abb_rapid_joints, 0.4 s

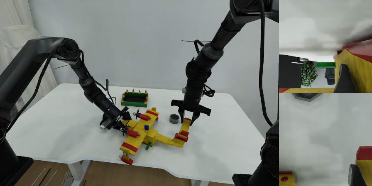R joints 18 117 -53 -1 30 41, 292 -204 100, 0 -1 -100, -36 -93 1, 29. L joints -14 147 -74 -72 58 -23, 292 38 34, -28 -77 -58, 94 -35 1, 44. Camera -175 -57 511, 85 9 -52, 11 -99 0
T_ROB_R: MoveAbsJ [17.8,117.1,-52.6,-1.2,30.5,40.8], vmax, fine, tool0;
T_ROB_R: g_MoveTo 29.3;
T_ROB_L: MoveAbsJ [-13.9,147.1,-74.2,-71.6,58.2,-23.1], vmax, fine, tool0;
T_ROB_L: g_MoveTo 44.1;

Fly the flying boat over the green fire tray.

T_ROB_R: MoveAbsJ [18.6,116.5,-50.9,-1.2,28.9,41.9], vmax, fine, tool0;
T_ROB_R: g_MoveTo 0.0;
T_ROB_L: g_MoveTo 0.1;
